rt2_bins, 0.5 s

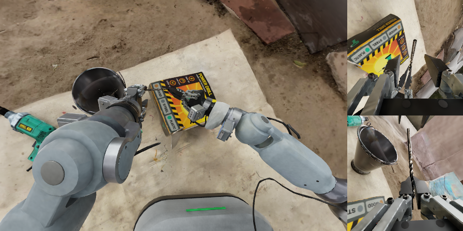R 482 148 346, 51 83 -24, 61 -14 78, 6. L 448 230 395, 56 -21 -80, 82 3 57, 40. Camera 298 201 852, 18 -12 -98, -2 -99 12

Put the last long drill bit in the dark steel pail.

0 128 128 128 128 128 128 255 137 121 115 128 128 128 153
